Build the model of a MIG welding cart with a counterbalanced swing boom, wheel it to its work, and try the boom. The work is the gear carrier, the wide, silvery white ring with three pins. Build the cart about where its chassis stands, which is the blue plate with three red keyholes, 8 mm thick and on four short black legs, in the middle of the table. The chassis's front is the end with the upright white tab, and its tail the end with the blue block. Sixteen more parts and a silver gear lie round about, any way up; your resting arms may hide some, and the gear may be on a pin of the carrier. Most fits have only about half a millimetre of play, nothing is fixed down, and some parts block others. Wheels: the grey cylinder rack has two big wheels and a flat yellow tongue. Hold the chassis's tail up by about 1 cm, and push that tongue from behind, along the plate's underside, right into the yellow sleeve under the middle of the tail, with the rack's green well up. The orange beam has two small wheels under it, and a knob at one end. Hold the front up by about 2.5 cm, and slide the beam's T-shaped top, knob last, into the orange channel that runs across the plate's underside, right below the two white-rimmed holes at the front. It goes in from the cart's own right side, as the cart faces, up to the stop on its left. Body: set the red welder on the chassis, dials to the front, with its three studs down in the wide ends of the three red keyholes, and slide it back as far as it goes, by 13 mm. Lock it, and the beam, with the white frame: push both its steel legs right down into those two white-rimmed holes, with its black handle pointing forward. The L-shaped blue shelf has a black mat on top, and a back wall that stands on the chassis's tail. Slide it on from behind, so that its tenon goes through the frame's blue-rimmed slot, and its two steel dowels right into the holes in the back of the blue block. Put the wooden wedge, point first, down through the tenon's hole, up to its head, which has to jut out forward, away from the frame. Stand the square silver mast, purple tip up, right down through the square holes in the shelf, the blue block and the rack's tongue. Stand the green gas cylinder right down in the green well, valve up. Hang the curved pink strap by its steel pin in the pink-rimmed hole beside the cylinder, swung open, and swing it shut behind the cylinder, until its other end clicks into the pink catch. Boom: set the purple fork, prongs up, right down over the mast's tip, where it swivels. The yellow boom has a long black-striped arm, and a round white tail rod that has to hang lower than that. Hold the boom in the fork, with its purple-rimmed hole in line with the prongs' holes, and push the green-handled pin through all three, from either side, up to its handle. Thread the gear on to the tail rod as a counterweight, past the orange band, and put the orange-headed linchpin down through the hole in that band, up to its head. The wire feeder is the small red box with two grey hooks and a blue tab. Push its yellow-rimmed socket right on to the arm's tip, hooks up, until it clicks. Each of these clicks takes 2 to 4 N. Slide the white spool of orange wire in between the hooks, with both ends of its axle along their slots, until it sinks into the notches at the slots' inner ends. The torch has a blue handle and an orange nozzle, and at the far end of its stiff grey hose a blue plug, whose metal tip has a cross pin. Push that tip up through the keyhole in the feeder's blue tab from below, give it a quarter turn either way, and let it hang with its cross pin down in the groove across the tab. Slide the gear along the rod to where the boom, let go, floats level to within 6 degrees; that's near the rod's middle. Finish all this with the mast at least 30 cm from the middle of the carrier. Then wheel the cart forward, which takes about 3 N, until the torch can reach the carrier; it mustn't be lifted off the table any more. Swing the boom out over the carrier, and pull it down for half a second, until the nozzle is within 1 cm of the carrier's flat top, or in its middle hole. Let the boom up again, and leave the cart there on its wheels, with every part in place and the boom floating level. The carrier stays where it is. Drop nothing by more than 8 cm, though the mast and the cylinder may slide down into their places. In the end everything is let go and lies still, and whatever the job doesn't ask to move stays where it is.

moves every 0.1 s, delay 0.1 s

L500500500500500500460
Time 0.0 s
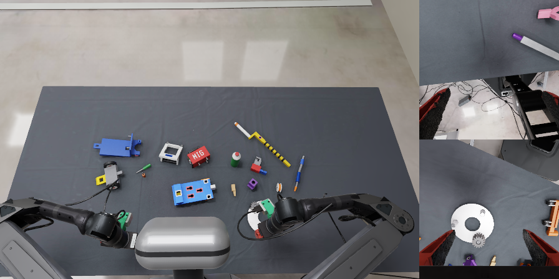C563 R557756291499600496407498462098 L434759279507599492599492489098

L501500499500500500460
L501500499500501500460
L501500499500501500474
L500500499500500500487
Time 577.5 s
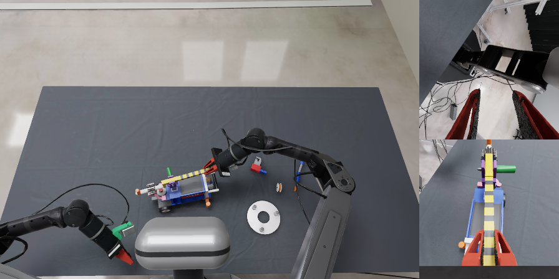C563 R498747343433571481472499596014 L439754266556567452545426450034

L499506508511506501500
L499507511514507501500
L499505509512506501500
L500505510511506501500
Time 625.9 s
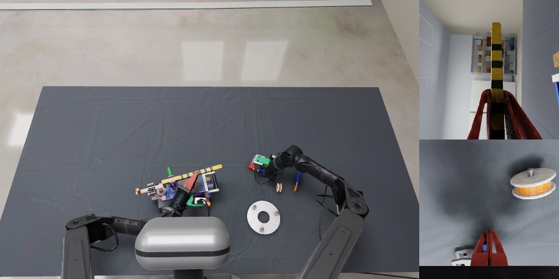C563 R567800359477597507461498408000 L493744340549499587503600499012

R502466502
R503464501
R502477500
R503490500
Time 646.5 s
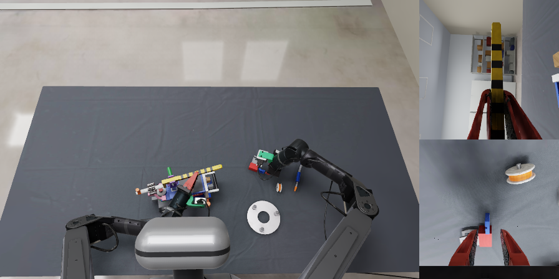C563 R569788359477597507462498408034 L493744340549499587503600499012

R504503501
R502500502
R501500502
R501501502
R501501502
R501500502
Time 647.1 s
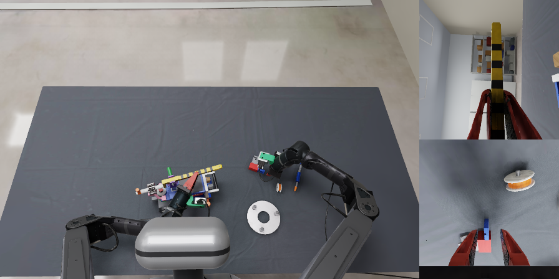C563 R570790359477597507461498408034 L493744340549499587503600499012

hold
hold
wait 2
R499506501
R498512501500501500500
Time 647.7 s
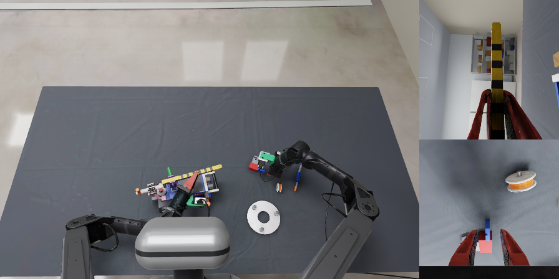C563 R570790359477597508461498408034 L493744340549499587503600499012

R496516500
R494513500
R494513500
R494514500
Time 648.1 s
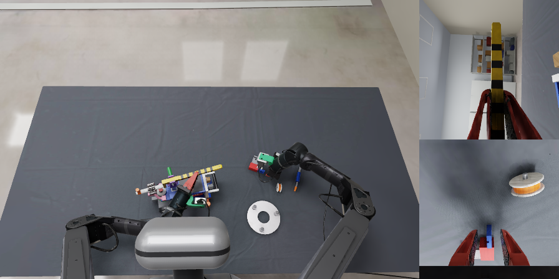C563 R570795360477597508460498408034 L493744340549499587503600499012

R494516500
R495513500
R495510500
R496507500
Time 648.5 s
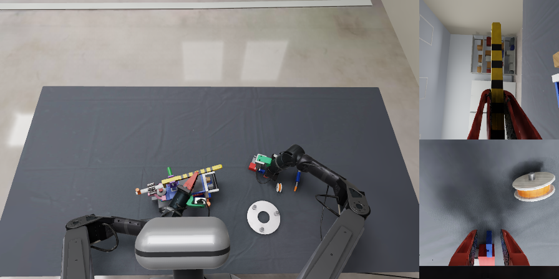C563 R569800360477597508460498408034 L493744340549499587503600499012

R497504500
R498502499
R498501500500500500467
R498501500500500500467
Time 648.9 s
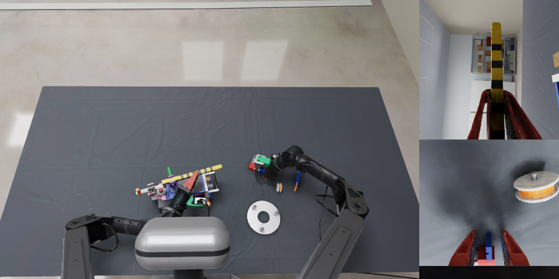C563 R568801360477597508460498408027 L493744340549499587503600499012

R498501499500500500480
R498501499
hold
hold
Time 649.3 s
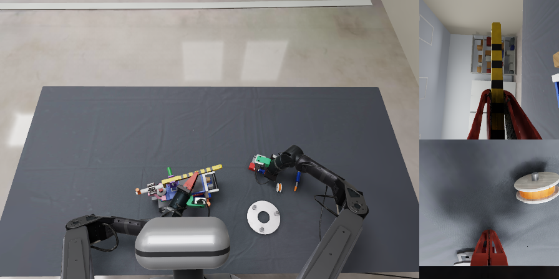C563 R568801360477597508460498408000 L493744340549499587503600499012

hold
R500496500
R500491500
R500481500
R500472500
R503466501
R504464501
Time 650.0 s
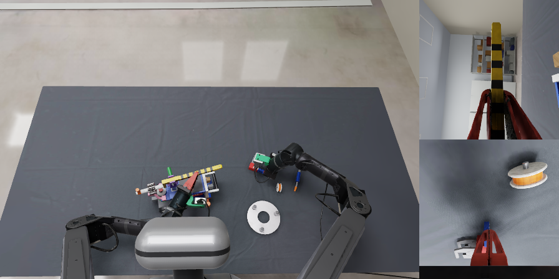C563 R567795360477597508461498408000 L493744340549499587503600499012

R503477501
R502490500
R502499498
R502499498
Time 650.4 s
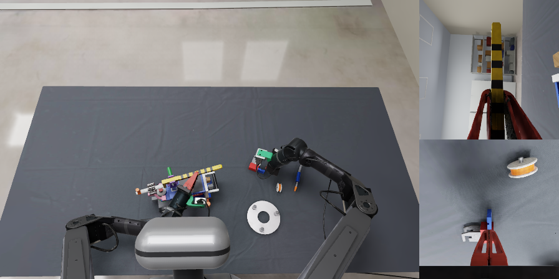C563 R567787361477597509460499408000 L493744340549499587503600499012

R502499498
R502500498
R502499499
hold
hold
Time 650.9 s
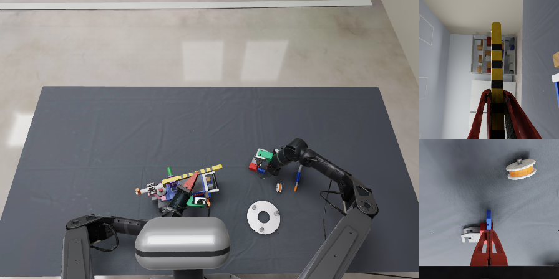C563 R568787360477597509460499408000 L493744340549499587503600499012

hold
R500500500500500500534
R500500500499500500534
R500500500500500500525
R499500501500500500507
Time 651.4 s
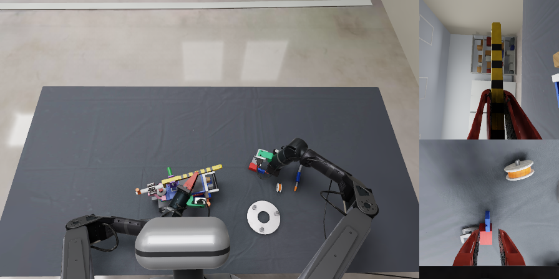C563 R568787360477597508460498408030 L493744340549499587503600499012

hold
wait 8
R498506501
R496511503500498500500
R495513503
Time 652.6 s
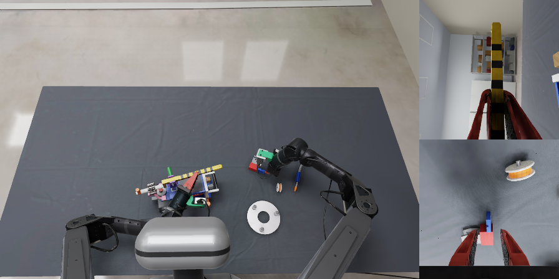C563 R568787360477597508460498409034 L493744340549499587503600499012

R495511502
R496510501
R497510502501498500500
R496510501
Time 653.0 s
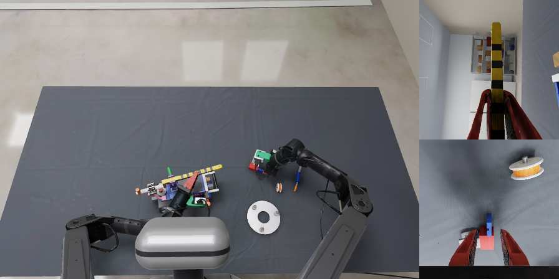C563 R566792361477597507461498408034 L493744340549499587503600499012

R496509501
R497508501
R498507502
R498506501
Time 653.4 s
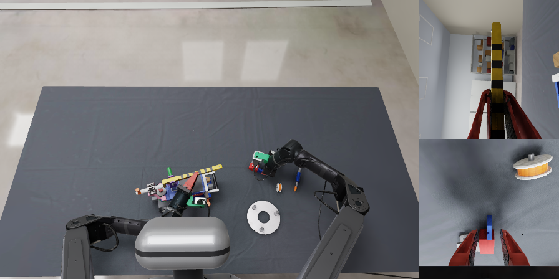C563 R565795362477597507462498407034 L493744340549499587503600499012

R498506500
R498506500
R498506500
R498505500
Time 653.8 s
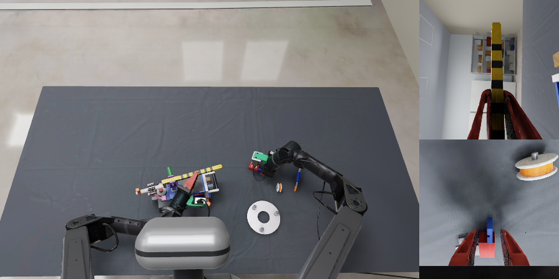C563 R565797362477597507462498407034 L493744340549499587503600499012

R498505500
R499504501
R499504501
R499503500
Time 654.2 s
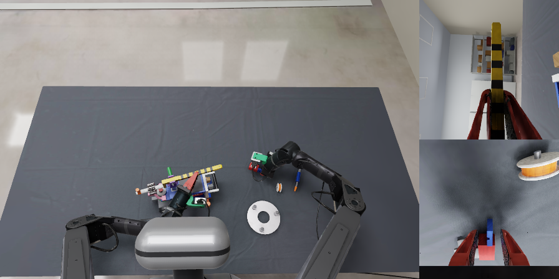C563 R565798362477597507462498407034 L493744340549499587503600499012

R499504500
R499504500
R499504500
R499503500
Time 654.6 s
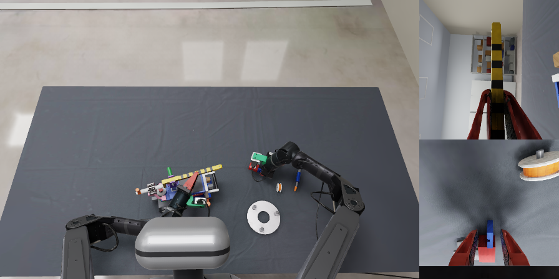C563 R564799362477597507462498407034 L493744340549499587503600499012

R499503500
R499503500
R498504500
R499504500
